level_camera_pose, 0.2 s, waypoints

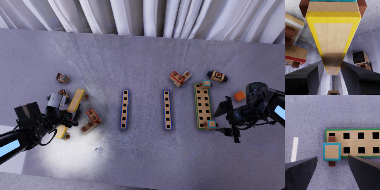R 286 652 175, -34 94 2, 7 0 100, 54. L -321 652 222, 18 78 60, -97 3 25, 31. Camera 709, -2 91 42, 100 2 0
R572663294466594502507500600054 L420663306518578560403503525031

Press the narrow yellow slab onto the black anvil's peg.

R574657293466594502506500600054 L420657306518577562404501526017
